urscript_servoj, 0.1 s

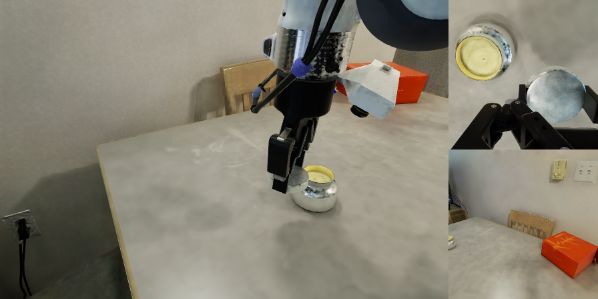R joints 34 30 1 -109 -1 142 6, 518 373 100, 2 2 -100, -48 88 0, 62. Camera 262 627 353, 76 -41 -51, -48 -88 -1
servoj([0.6018, 0.5289, 0.0216, -1.9075, -0.0239, 2.4775, 0.0997])
rq_move(74)

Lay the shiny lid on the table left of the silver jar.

servoj([0.6373, 0.6772, 0.0182, -1.7498, -0.0267, 2.4404, 0.1490])
rq_move(191)
